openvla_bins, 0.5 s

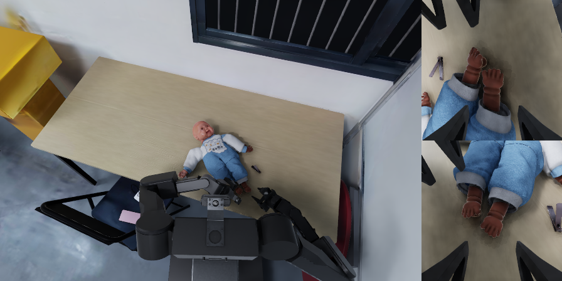R 236 273 1278, -61 -25 75, 64 -72 27, 50. L 114 256 1274, 53 22 82, -52 85 10, 51. Camera 1321, -2 -50 -87

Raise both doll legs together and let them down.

111 125 159 128 128 128 127 146 138 159 128 128 128 128
